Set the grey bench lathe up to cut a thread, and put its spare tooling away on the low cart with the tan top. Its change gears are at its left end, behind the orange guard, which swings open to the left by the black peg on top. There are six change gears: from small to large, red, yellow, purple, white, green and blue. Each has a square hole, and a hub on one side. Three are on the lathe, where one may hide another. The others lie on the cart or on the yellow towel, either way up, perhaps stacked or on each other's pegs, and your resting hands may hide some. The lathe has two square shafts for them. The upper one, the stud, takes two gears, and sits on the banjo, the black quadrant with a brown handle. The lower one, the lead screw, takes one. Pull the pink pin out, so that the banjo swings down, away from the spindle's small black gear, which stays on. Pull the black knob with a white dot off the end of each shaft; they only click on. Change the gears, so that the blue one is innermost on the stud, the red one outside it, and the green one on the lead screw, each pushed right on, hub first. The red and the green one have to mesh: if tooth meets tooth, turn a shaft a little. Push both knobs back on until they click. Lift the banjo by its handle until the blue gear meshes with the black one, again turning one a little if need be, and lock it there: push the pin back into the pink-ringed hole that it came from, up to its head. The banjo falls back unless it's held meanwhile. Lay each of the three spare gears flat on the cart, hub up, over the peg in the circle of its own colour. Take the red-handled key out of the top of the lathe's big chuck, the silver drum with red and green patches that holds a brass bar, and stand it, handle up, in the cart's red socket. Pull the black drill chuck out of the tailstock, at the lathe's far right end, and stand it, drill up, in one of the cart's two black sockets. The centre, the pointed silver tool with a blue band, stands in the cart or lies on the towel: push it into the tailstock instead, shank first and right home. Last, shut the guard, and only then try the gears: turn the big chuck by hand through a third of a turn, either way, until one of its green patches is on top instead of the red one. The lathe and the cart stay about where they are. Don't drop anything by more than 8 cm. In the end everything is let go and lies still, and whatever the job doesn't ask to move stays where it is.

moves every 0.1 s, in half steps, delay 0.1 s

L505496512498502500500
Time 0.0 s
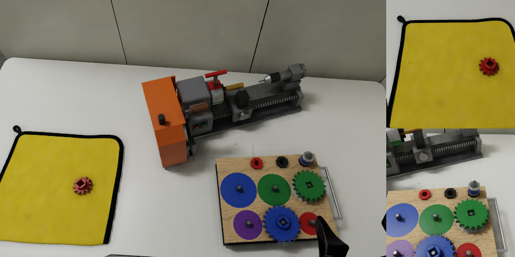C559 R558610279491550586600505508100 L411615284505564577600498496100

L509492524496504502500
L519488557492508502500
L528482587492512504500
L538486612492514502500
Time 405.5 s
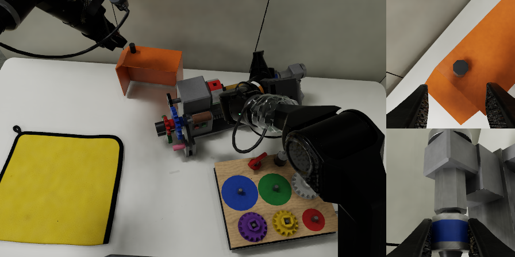C559 R554649379555545571522574436026 L457626388546582534560500420039

R546490502504512490490
R550488500504514490490
R550488498504514490490
R548486498504514490490
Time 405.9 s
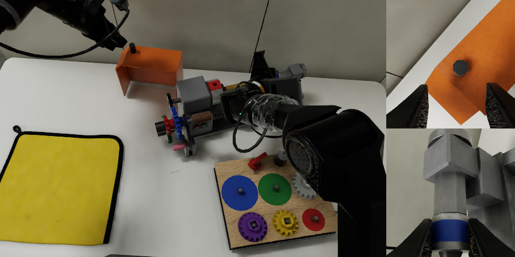C559 R554649379555544571523574436026 L457626388546582534560500420039

R548486498504514490490
R548486498504514490490
R548486498504514490490
R548486498506514492490
R548486498506514492490
R548486498506514492490
R548486498506514492490
R548486498506514492490
R546486498504514492490
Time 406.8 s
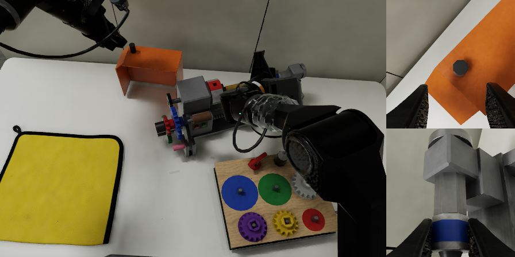C559 R554649379556544571523573436026 L457626388546582534560500420039

R546486498504514492490
R524494499502506496490
R502502502500500500490
R504502502502502500514
R506502502502502500514
R504502502502502500511
R492506504
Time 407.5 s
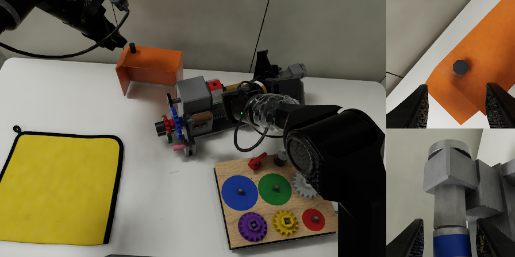C559 R556649379558543570522574436038 L457626388546582534560500420039

R482508505498494504500
R480510505498494504500
R474504497498494504500
R467500490498494504500
R453488474498492504500
R438478457498490504500
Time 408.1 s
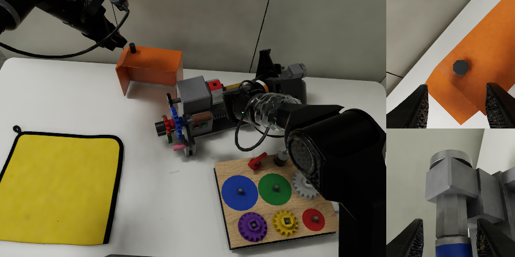C559 R558647378559542569522574436038 L457626388546582534560500420039

R425454476502472504500
R422434500506454506500
R421416522506434504500
R413408532506418500500
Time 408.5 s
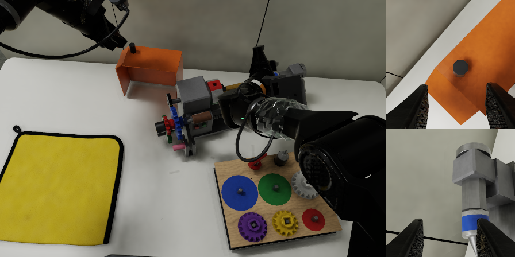C559 R550637375550539577528577442038 L457626388546582534560500420039

R413414516502410490500
R416424496499410482500
R420444464493412474500
R425458444487416471500
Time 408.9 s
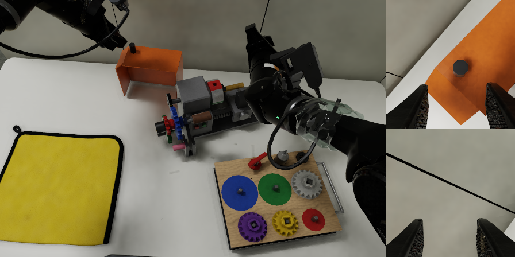C559 R540620378514534593554577464038 L457626388546582534560500420039

R440482419480420465500
R453500400476424457500
R476524381470432451500
R494540368465438448500
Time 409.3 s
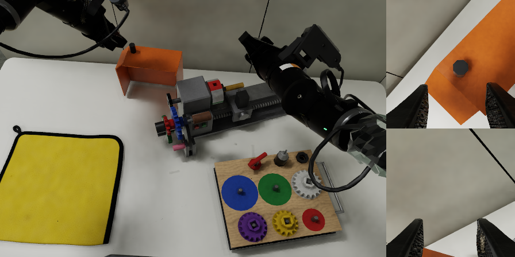C559 R534612367483540590578561488038 L457626388546582534560500420039

R519556357461444442500
R539566350459450436500
R563572347455460434500
R581574348453468434500
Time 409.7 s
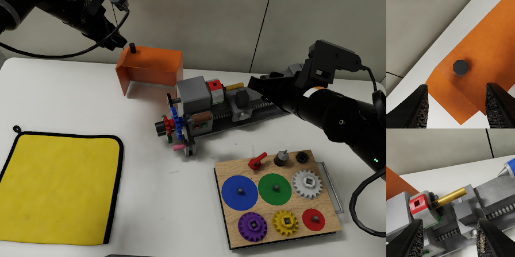C559 R540617345475561575595532505038 L457626388546582534560500420039

R572562378459480450500
R558548407468488464500
R529532442479494479500
R510522465486496491500
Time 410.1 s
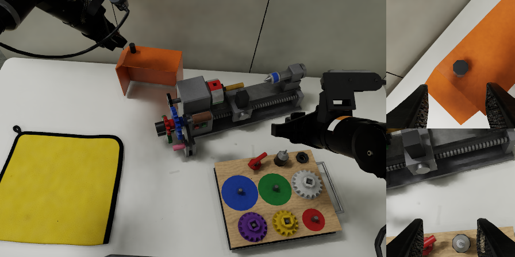C559 R551623329486577563599509511038 L457626388546582534560500420039

R499518478488498497500
R495516482490498498500
R495516482490498500500
R493516484490498500500
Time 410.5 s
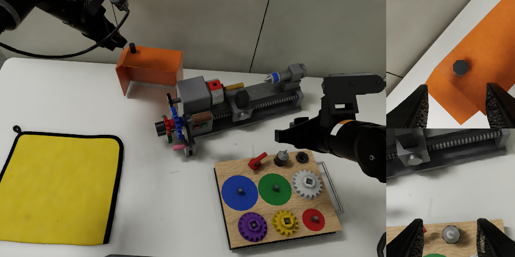C559 R553624327489578561599504513038 L457626388546582534560500420039

R493516484490500500500
R493516484490500500500
R493516484490500502500
R493516484490498502500
R491516484490498502500
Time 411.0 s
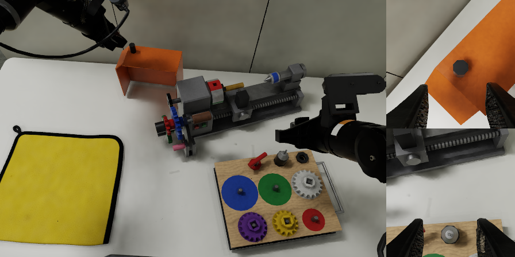C559 R553624327490578561599503512038 L457626388546582534560500420039

R491516482490498500500
R491516484490498500500
R491516484490500502500
R491516484490498502500
R491516484490498502500
R491516484490498502500
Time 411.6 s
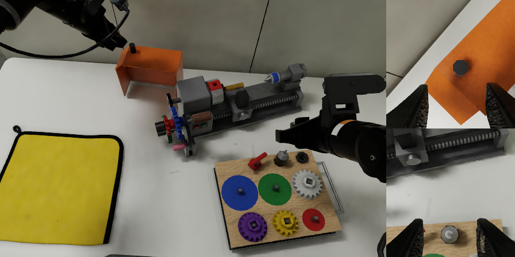C559 R553624327490578561599503513038 L457626388546582534560500420039

R491516482490500500500
R491516484490500500500
R491516484490500502500
R491516484490498502500
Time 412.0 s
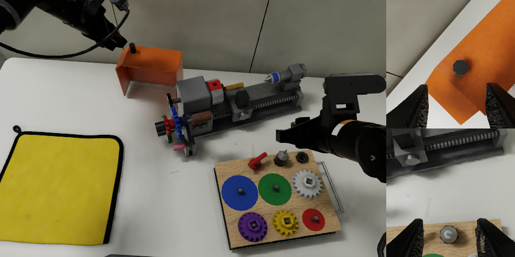C559 R554624327490579561599503512038 L457626388546582534560500420039

R489516485490498502500
R489516483490496500500
R489516483490498500500
R489516485490498502500
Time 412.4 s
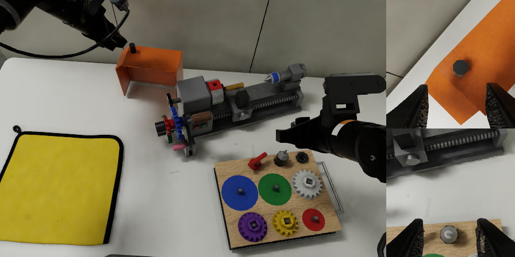C559 R554624327490579561599503512038 L457626389546582534560500420039

R489516485490498502500 L502506504
R489516483490498502500 L506512506
R489516483490498500500 L517530513500500500495
R489516483490498500500 L527546521500500500495
R489516485490498502500 L531554524500500498495
R491516484490498502500 L529552525
R489516485490498502500 L521536521
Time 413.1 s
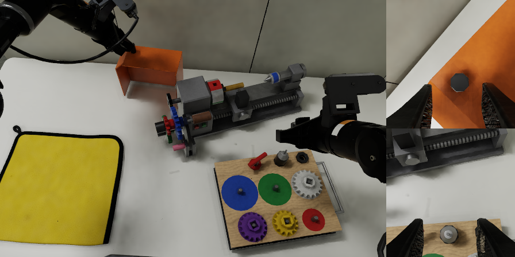C559 R554624327490579561599503512038 L461633391546582534559500419033

R489516485490498502500 L515524517
R489516485490498500500 L509510512
R489516485490498500500 L504504508
R489516485490498502500 L504502506500498500495
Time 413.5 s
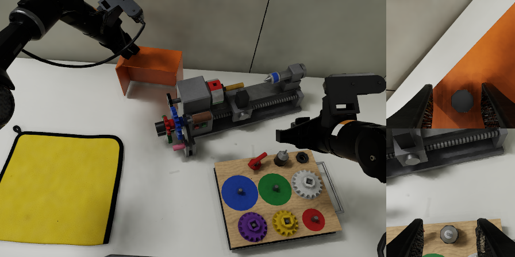C559 R554624327490579561599503512038 L463636392547582534559500419033

R491516484490498502500 L504502506500498500495
R489516485490498502500 L502504504500498500495
R489516485490498502500 L500506502500498500495
R489516485490498502500 L498506502500498500495
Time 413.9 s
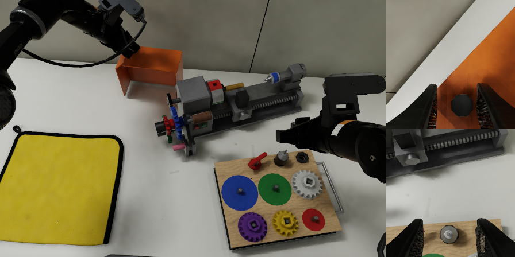C559 R554624327490579561599503512038 L463636393547581534559500419026

R489516485490498500500 L498506502500498500495
R489516485490498500500 L500506502500500500495
R489516485490498502500 L500504502500500500495
R491516484490498502500 L498502502500500500495
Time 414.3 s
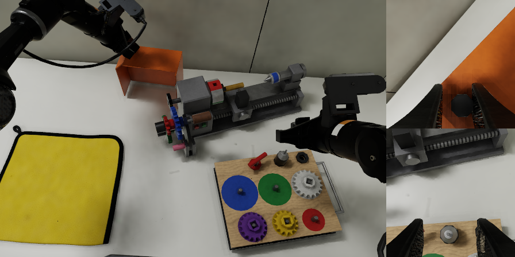C559 R554624327490579561599503512038 L463636393547581534560500420020

R491516484490498502500 L498502502500498500495
R489516485490498502500 L496502504500498500495
R491516484490498500500 L494504504500498500495
R491516484490498500500 L494502504500498500495
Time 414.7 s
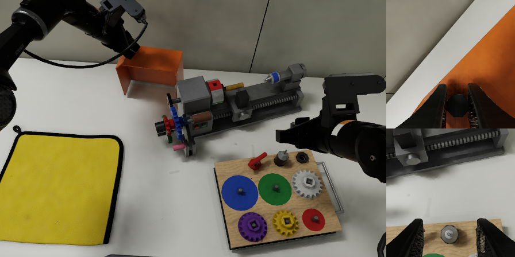C559 R554624327490579561599503512038 L464636393547581534559500419014

R489516485490498502500 L494502504500498500495
R489516485490498502500 L490504494500496500508
R489516485490498502500 L483504487500492500500
R491516484490498500500 L472506463500484500500
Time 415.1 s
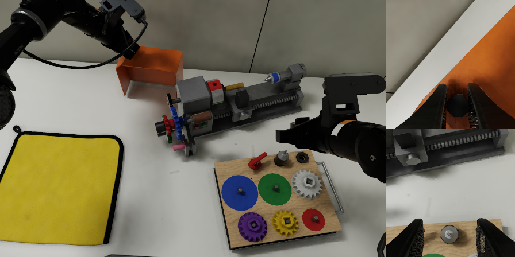C559 R554624327490579561599503512038 L464636392547581535560500420014

R491516484490498500500 L463506444498480500500
R491514486490498500500 L462508426498476500500
R491514486492500502500 L468508417498476502500
R491512488492500502500 L481506439498484502500
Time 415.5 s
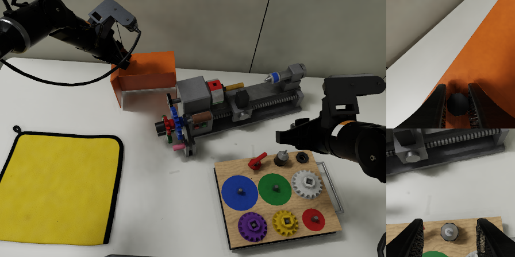C559 R554624326490579560599503512038 L459636383542581541570499429015

R491512488492500502500 L491506436498484500500
R492510490494498502500 L496506426498482502500
R492510490494498502500 L499508436498486502500
R492510490494500502500 L509506433498486502500
